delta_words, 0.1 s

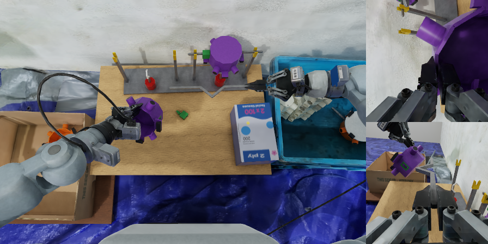R 181 697 315, -98 18 6, 4 -11 99, 7. L -141 738 272, 45 57 68, -5 78 -63, 4. Camera 1184, -2 96 28, 100 2 0

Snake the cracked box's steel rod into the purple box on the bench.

R right 0 tipaway 0 close 7 L right 3 up 21 near 6 tipaway 15 ccw 7 tipright 5 close 4
